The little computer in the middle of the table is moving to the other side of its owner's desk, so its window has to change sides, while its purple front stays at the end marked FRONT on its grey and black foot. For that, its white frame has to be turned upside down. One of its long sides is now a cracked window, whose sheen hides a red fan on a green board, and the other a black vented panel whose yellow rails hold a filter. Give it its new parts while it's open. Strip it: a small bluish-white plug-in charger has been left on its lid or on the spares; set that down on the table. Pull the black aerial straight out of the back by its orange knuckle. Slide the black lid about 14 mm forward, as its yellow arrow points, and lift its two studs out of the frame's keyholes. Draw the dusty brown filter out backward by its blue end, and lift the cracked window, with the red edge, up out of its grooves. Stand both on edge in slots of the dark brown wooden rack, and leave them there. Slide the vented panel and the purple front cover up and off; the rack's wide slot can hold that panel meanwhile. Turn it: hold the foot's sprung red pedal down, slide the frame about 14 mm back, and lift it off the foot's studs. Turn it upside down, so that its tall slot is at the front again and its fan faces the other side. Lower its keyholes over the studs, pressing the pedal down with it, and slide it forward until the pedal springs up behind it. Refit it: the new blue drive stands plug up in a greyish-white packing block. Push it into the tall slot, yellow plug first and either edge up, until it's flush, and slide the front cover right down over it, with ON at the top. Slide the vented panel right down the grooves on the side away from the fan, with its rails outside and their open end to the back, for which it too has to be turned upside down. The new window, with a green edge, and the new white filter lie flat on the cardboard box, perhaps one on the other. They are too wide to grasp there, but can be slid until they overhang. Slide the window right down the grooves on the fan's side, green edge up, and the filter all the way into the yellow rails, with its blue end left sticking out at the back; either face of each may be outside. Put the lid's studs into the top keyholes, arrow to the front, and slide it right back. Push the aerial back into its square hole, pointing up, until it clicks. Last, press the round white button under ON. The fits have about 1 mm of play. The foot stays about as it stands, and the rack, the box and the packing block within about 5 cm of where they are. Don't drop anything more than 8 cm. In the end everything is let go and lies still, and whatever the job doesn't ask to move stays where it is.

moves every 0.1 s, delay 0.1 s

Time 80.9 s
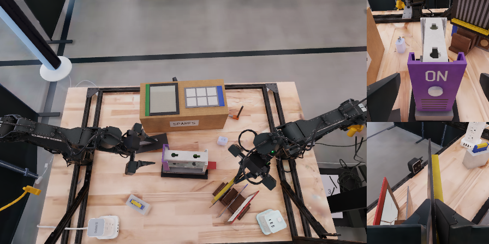C566 R543705284439555442432501573003 L470711315590543495495500400079

R504504498
hold
hold
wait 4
R500505501
R501511502
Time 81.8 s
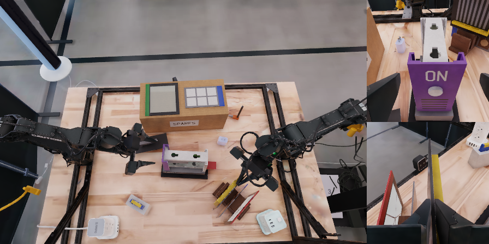C566 R544707283439554442431500572003 L470711315590543495495500400079

R501515501
R500513500
R499512500
R500511500
R500510500
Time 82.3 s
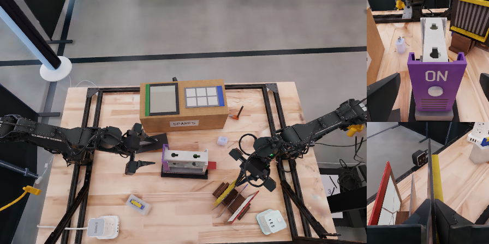C566 R544713283439554442431501572003 L470711315590543495495500400079

R500509500
R500508500
R500508500
R500508500
R500506500
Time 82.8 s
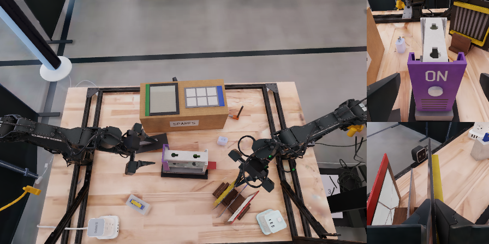C566 R544717284439554442431500572003 L470711315590543495495500400079

R500506500
R500505499
R500506499
R500505500
R500504500
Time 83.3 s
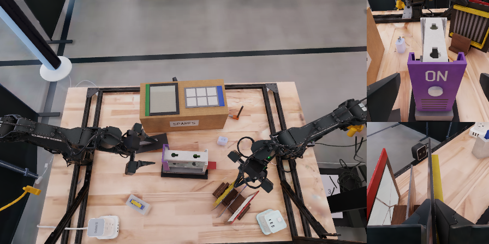C566 R544719283439554441431500572003 L470711315590543495495500400079

R500504500
R500505501
R499505501
R499505501
R499505500
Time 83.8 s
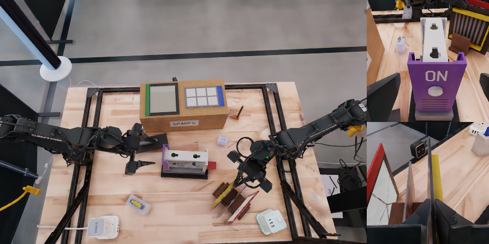C566 R544721284439554442431501572003 L470711315590543495495500400079

R500505500
R500503500
hold
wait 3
L509504500
L518508500
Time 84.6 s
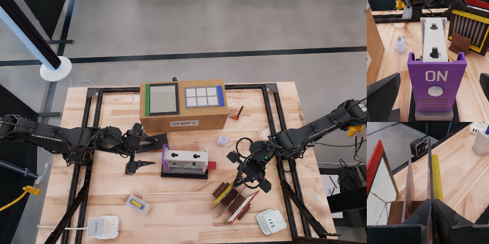C566 R544723284439554442431501572003 L471711315590543495495500400079

L519509500500501499500
L517507499
L514507499
L514506499
L508503500
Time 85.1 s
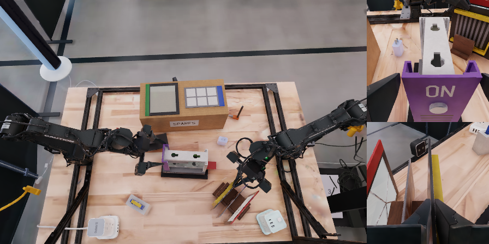C566 R544723284439554442431501572003 L479715315590543494494499400079

L503500499
L500501500500500500460
L500500500500500500460
L500501500500500500460
L500501500500500500460
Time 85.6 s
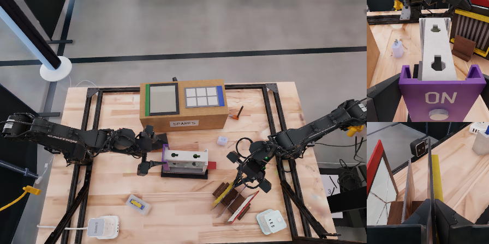C566 R544723284439554442431501572003 L480715315590542494494500400071

L500500500500500500460
L499485500
L499470500
L499458500
L499456500
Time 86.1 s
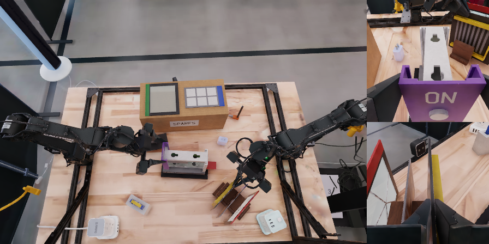C566 R544723284439554442431501572003 L480708315590543494494499400071

L498454500
L498454500
L498455501
L499456500
L500474500
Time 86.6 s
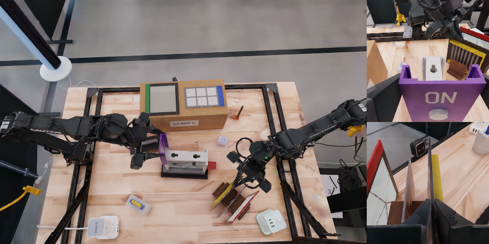C566 R544723284439554442431501572003 L480686315590542494494499400071

L500491500
hold
hold
hold
L507489489500504500490
L513479478501509500490
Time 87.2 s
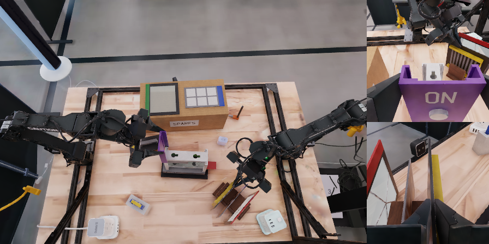C566 R544723284439554442431501572003 L481681314590543494493499400071

L511486468501514500490
L505501464500516500490
L502507471500513500490
L500510472500512500490
L498515470501513500490
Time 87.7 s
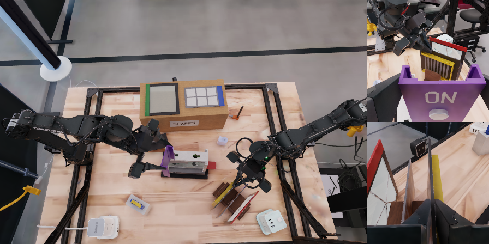C566 R544723284439554442431500572003 L485679300587543474472500404071

L497517470501513500490
L495517471500512500490
L494519471500513500490
L493521470500513500490
L493522471500513499490
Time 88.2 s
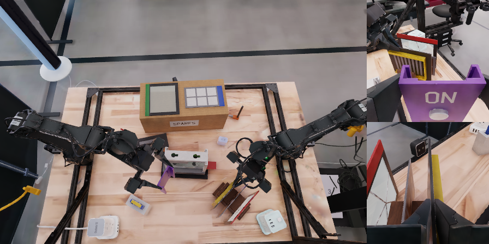C566 R544723284439554442431500572003 L483688285579543456451500413071

L492523472500513500490
L491523471501514500490
L491524472501513500490
L490525472500513500490
L489525473500513500490
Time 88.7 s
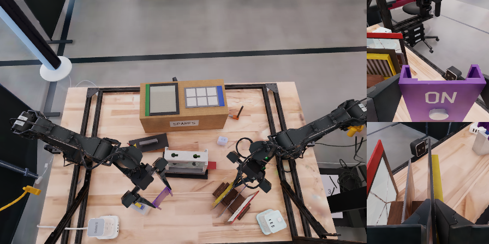C566 R544723284439554442431500572003 L479699271567543439433500426071

L493515484500508500490
L492515485500508500490
L489521481501511499490
L486528476501513500490
L492516485500508500490
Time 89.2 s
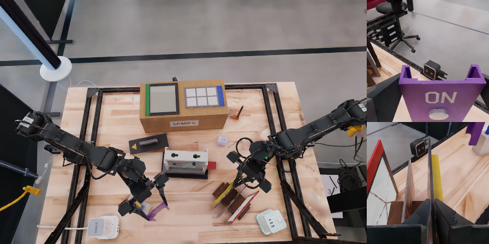C566 R544723284439554442431500572003 L474711259553543427419501442071

L490515490500507500490
L486517491500508500490
L485519490500509500490
L489513492500507500490
L492512496500504500490
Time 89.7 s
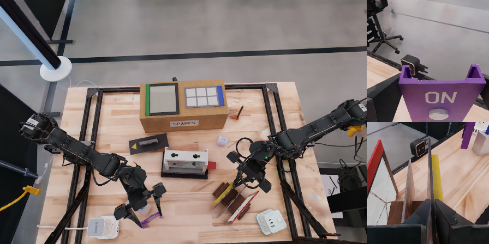C566 R544723284439554442431500572003 L468718254544543421412500452071

L494511498500502500490
L495510499500502500490
L497506499
L498506499
L500505500
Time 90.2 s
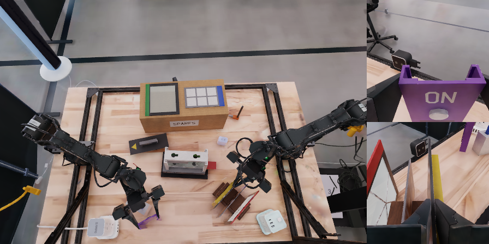C566 R544723284439554442431500572003 L466723254541543420411500455071

L500506501
L500506500
L500505500
L500504500
L500503500
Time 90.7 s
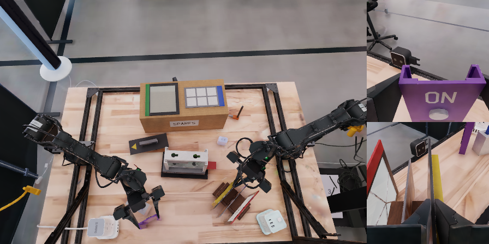C566 R544723284439554442431500572003 L466725254541543420411500455071

L500502500
hold
hold
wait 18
R500500500500499500523 L500500500500500500514
R500501500500499500523 L499500499500500500510
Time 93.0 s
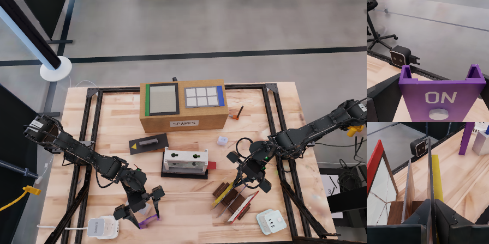C566 R544723284439554442431500572005 L466726254541543420411500455071

R500501500500500500518 L500500500500500500509
hold
hold
hold
hold
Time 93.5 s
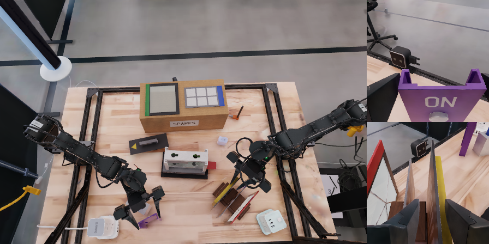C566 R544723284440554441430500572025 L466726254541543419411500455079

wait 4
R501495502
R503490504
R504487504
R504486503
R506488504
R507489506
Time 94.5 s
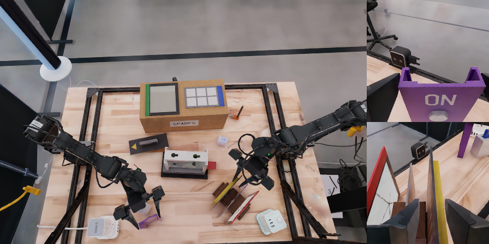C566 R546717286439554441431501572025 L466726254541543419411500455079

R508492507499500502475
R509494508498500503475
R510499508498501504486
R510501509498501504500
R509504509498501504500 L499495503
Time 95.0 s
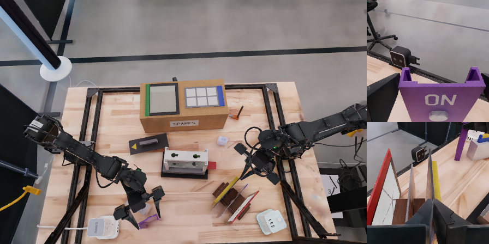C566 R550715290437550441431500573000 L466726254541543419411500455079

R508504510498501505500 L497490506
R509505510498500505500 L496488507
R508504509498501504500 L497489506
R507504508498501503500 L497489506
R506506509499501503500 L497489507
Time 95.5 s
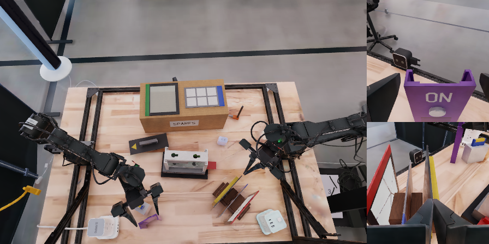C566 R554717295432543440433497574000 L464721256541543419411500455079

R504507511499502503500 L498490508501499500486
R503508510499502503500 L499490509501498500486
R501509510500502502500 L502492511501496501491
R499509510501502502500 L505494512501494501500
R499510510501502502500 L507496512501493501500
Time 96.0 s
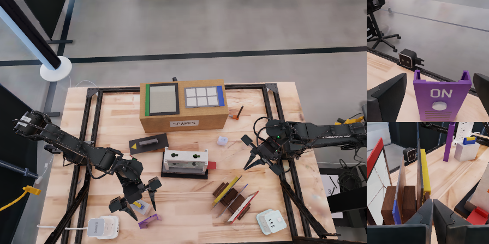C566 R555721300428539442436496577000 L464717261543544421412500452066

R499509509 L506496511500494501500
R497510508500502500500 L506496511500494502500
R495510508501503500500 L507496511501494502500
R494510508501503500500 L507497512501493502500
R495510507 L506497511501494501500
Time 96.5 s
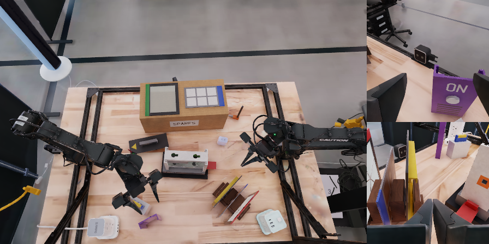C566 R553726305425538446440493579000 L468715267551547428419499441065

R494510506501502499500 L506496511500494501500
R492510505502502498500 L507497512500493501500
R491510505502502498500 L508496513501493501500
R490510506502502498500 L508496513501493502500
R491511505501502498500 L507496512501493502500
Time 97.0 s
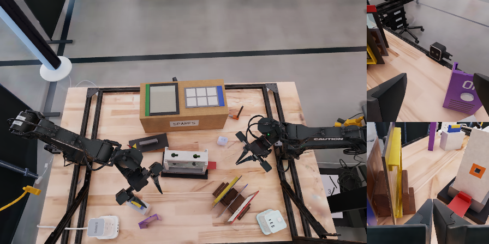C566 R550730307424541449442493581000 L471713273558549434426498433065

R492509505501502498500 L505497510501494501500
R492508503501501497500 L506497511501494501500
R490508503502501497500 L507497512501494501500
R488508503502501497500 L507496512500493502500
R488508504501501497500 L507497513500493502500
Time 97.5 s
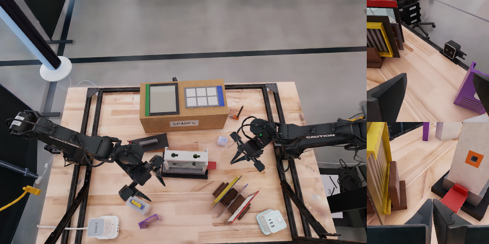C566 R545736309425546452444494582000 L474712278563551442433498426065

R488508503501502497500 L507497513501493502500
R490507503501501497500 L506497510501494501500
R490507502501501497500 L506497510500494501500
R488507501501501496500 L507497512501493501500
R487508500502501496500 L507497513501493502500
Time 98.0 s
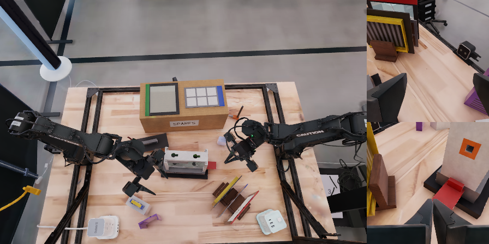C566 R540740310428552455445496583000 L477710285569553451443497418065

R487508501502501496500 L508497513501493502500
R487508501501500496500 L507498513500493502500
R489506501500500496500 L506498510500494501500
R490505501501501497500 L506498511501494501500
R491505500501501497500 L507498512501493501500
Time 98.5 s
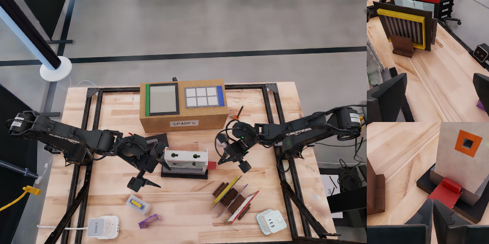C566 R534744311431558457446498584000 L480709290572556459452497412065

R491505500501500496500 L507498513501492502500
R491505500500500497500 L508498514501492502500
R491505500500500497500 L507498513501493502500
R493504500 L506499510501495501500
R496501500 L506499510500494501500
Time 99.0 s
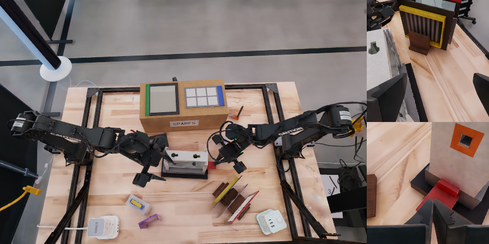C566 R530747311434562458446500584000 L484708297575558469463497407065

L507499512500493501500
L507499514501492502500
L507500514501493502500
L507500513501493501500
L506500510500494501500
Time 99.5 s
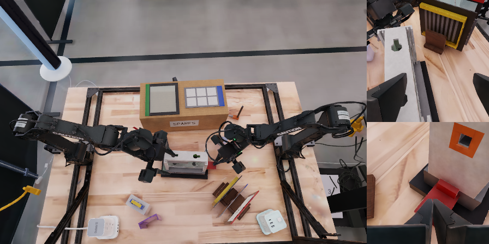C566 R530747311434562458446500584000 L487708303577561479475498403065

L505500509501495501500
L505501509501495501500
L505501509500495501500
L505501508500496501500
L504502507500496501500
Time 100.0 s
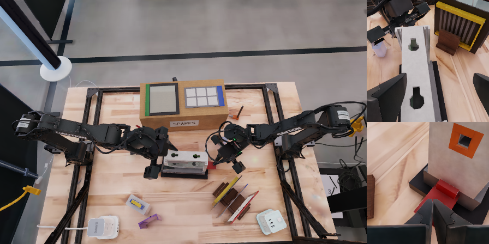C566 R530747311434562458446500584000 L489708308577562486484498401065

L503501506501497501500
L502501504501497501500
L502502504
L502502504500498500500
L502503503500498501500
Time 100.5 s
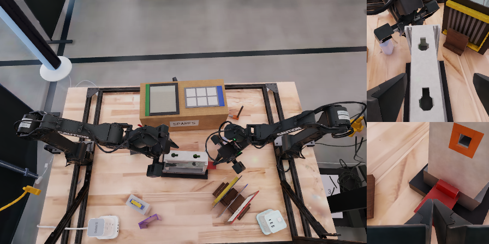C566 R530747311434562458446500584000 L490709310577563490488500401065

L502503503
L502503504500498500500
L502503503500498500500
L502504503500498501500
L502503503500498501500
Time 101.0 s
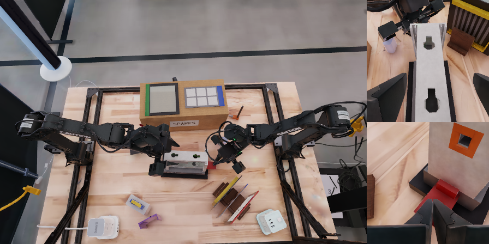C566 R530747311434562458446500584000 L491710312577563493491500400065

L502502504500498500500
L502503503500498500500
L502503504500498500500
L502503503
hold
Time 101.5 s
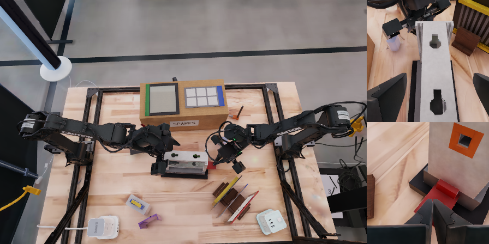C566 R530747311434562458446500584000 L492712313577564495494500400065

hold
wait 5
R500502500500501500500
R500504500
R500505500
R501506500
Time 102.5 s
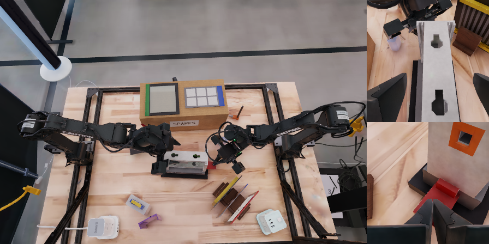C566 R530748311434562458447500585000 L492712314577564495494500400065

R501504500
R500503500
R500504500
R500505500
R500504500
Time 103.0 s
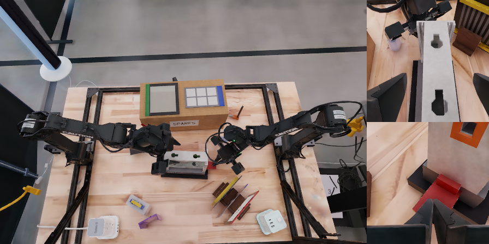C566 R530750311434562458447500585000 L492712314577564495494500400065

R500504500
R501505500
R501506500
R501504500
R501503500
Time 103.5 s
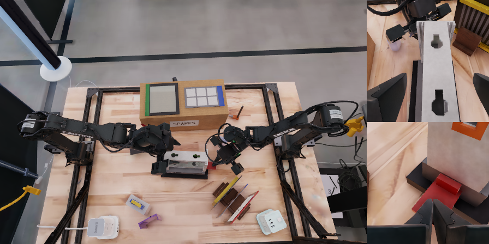C566 R529751311433562458447500585000 L492712314577564495494500400065

hold
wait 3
L507507499
L514514498500499501500
L516515498
L514512498
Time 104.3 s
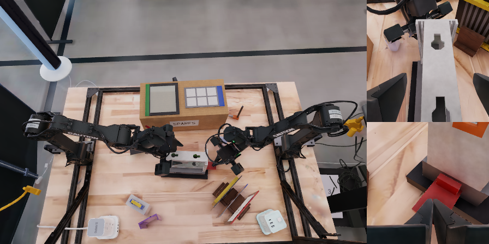C566 R530752311433562458447500585000 L496715313576564496495500400065

L512510499
L512509499
L507506500
L502502501
L499501500500500500460
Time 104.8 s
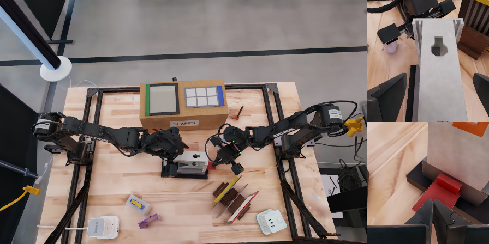C566 R530752311433562458447500585000 L501719313576565496495500400065

L499501500500500500460
L500500500500500500460
L500500500500500501463
L500500500500500500463
L500501500500500500463
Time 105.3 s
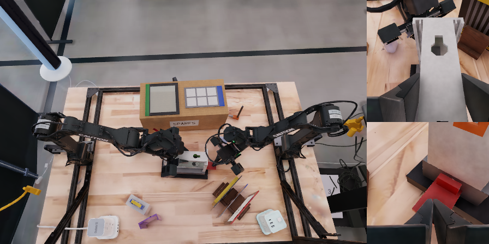C566 R530752311433562458447500585000 L501720313576565496495500400038

L503500500
L506499500
L508499499
L509500499
L506499499
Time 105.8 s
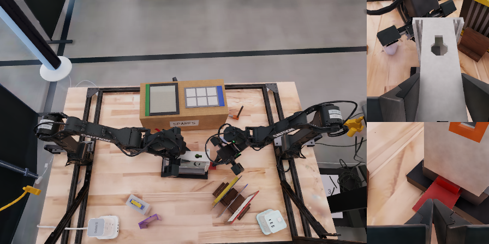C566 R530752311434562458447500585000 L503720313576565496495500400038

L502499499
L500493500
L500485500
L500488500
L501491500
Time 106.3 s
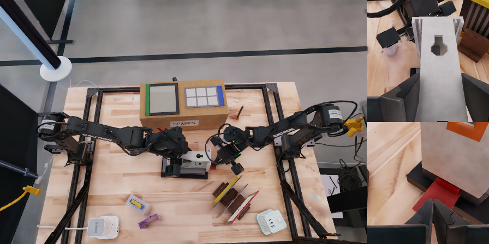C566 R530752311434562458447500585000 L504718313575566496495500400038

L501498499
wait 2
R502495502501501499500 L500493500
R504490503 L500489500
R504487503 L500485500
R504487502499500501500 L499485500
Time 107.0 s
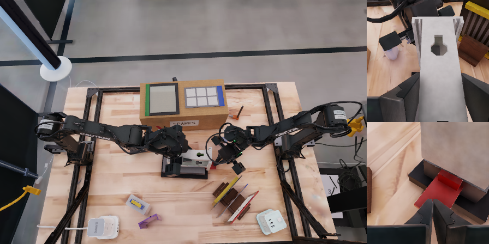C566 R531750311434564459447501585000 L504714313576565496495500400038

R503485503498501501540 L498486500503501498490
R503484502497501501540 L498487499505502497490
R504485502496502501540 L496492499510503496490
R504486502495503501536 L495496499514504494490
R504486502494504500523 L494498500517505493490
